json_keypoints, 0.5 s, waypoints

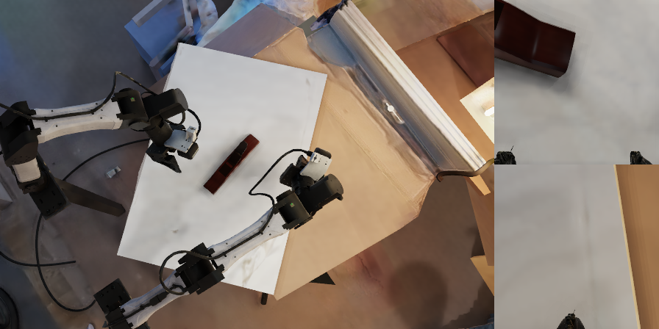R 629 -151 77, 47 62 -63, 55 -76 -34, 0. L 364 18 115, 3 -69 -73, -84 -41 35, 51. Camera 368 -275 1406, 10 14 -98, 82 -57 0
{"right": {"points": [573.2, -225.3, 153.2, 623.6, -143.7, 80.4, 634.6, -159.0, 73.6]}, "left": {"points": [360.2, 100.0, 201.6, 334.3, 3.0, 127.0, 393.7, 32.0, 102.1]}}

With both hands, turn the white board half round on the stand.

{"right": {"points": [505.6, -74.2, 235.5, 543.1, -2.7, 146.2, 550.4, -19.5, 138.0]}, "left": {"points": [463.2, 184.4, 193.0, 458.4, 81.1, 122.3, 514.1, 119.4, 98.9]}}
